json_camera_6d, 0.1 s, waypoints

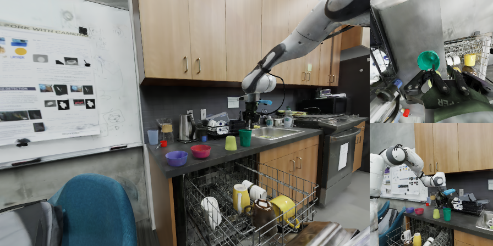R 436 21 870, 2 98 22, 22 21 -95, 45. Camera 292, -6 -99 -11
{"arm": {"position": [0.436, 0.021, 0.870], "rotation": [0.974, -0.073, 0.213, 0.224, 0.208, -0.952], "gripper": 0.045}}

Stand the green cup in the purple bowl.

{"arm": {"position": [0.439, 0.046, 0.877], "rotation": [0.974, -0.078, 0.211, 0.224, 0.223, -0.949], "gripper": 0.043}}
